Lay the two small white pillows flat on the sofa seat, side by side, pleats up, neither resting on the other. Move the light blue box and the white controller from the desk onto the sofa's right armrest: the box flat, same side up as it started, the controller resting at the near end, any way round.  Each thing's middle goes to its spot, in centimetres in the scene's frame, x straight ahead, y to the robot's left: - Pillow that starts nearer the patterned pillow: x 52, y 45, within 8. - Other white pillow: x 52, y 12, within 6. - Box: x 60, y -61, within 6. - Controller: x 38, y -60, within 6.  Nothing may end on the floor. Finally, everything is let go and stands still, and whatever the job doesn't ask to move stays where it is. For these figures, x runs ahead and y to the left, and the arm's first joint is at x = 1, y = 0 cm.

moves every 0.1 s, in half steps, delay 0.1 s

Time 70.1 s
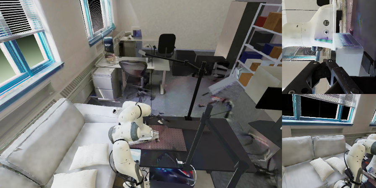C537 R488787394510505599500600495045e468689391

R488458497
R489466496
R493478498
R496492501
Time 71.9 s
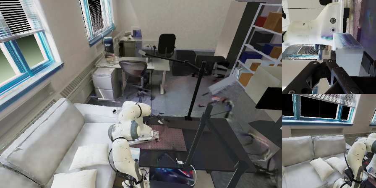C537 R486782394509503600500600497045e468686392

hold
hold
hold
hold
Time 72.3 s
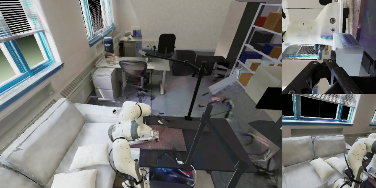C537 R487782394509503600500600497045e468686392

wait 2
R487494502
R474488502
R438474507496500501490
R403460511
R360444518491498502490
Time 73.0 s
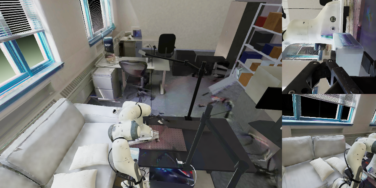C537 R483782394510503599500600497045e467685392

R333432528490498500490
R314432543490498500490
R310436553490498500490
R307448566491496502490
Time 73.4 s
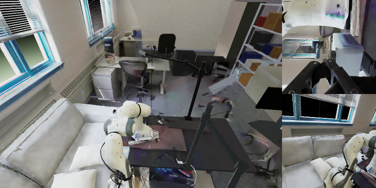C537 R460775395511507599499600493045e460679396

R309458572491494502490
R311468578490494500490
R312478579488492501490
R317486593487492500490e455452554
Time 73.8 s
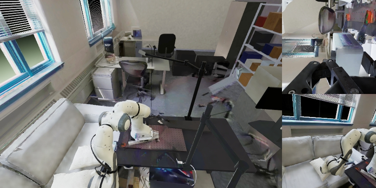C537 R430768403512510599499600491045e450672403

R322492607487490500490
R336496629487488500490
R348500644488488501490
R370504663488486501490
